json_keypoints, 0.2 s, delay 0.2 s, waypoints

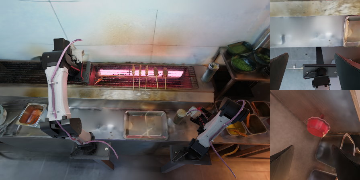R 276 -431 116, 88 -2 -48, 39 -55 74, 69. L 272 332 463, 47 -1 -88, -1 -100 1, 87. Camera -176 30 1063, 56 2 -83, 4 -100 0
{"right": {"points": [171.3, -428.2, 173.5, 258.9, -406.7, 82.7, 293.8, -455.1, 148.3]}, "left": {"points": [215.2, 332.9, 568.8, 271.3, 278.3, 463.3, 272.3, 385.3, 462.7]}}

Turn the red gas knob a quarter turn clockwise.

{"right": {"points": [175.0, -430.9, 176.5, 263.4, -407.9, 87.0, 298.2, -455.3, 152.7]}}
